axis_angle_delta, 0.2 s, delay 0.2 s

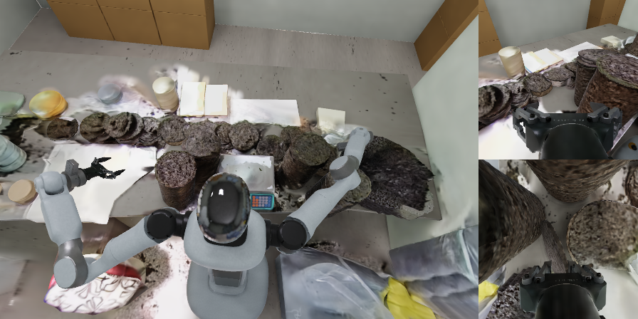R 544 -608 184, -5 -5 -100, 98 17 -6, 31. L 299 573 426, 68 -42 -60, -51 -86 1, 102. Camera -192 -43 1540, 46 3 -89, 11 -99 2

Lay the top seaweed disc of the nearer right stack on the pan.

right position: -0.8 0.0 0.1; rotation: -0.22 0.80 -0.55 2.6; gripper: 2.8
